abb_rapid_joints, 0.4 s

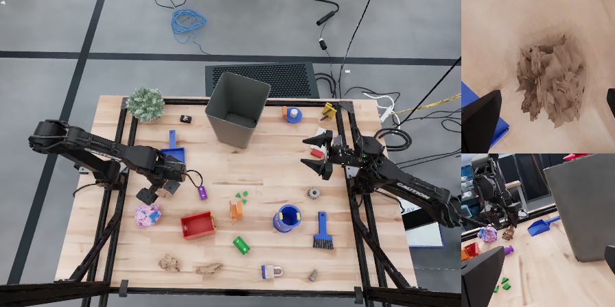R joints -31 7 0 2 -21 13, 73 -226 173, 19 98 -9, 94 -21 -25, 80. L joints -5 74 41 -55 0 26, -21 267 56, 0 0 -100, -85 52 0, 79. Camera -312 22 1031, 40 0 -92, 2 -100 0
T_ROB_R: MoveAbsJ [-30.7,6.6,0.1,1.7,-20.7,13.3], vmax, fine, tool0;
T_ROB_R: g_MoveTo 79.8;
T_ROB_L: MoveAbsJ [-4.9,74.2,40.9,-54.5,-0.1,25.8], vmax, fine, tool0;
T_ROB_L: g_MoveTo 79.1;

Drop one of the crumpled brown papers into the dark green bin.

T_ROB_L: MoveAbsJ [-5.0,77.9,36.5,-46.7,-0.2,25.9], vmax, fine, tool0;
T_ROB_L: g_MoveTo 79.5;
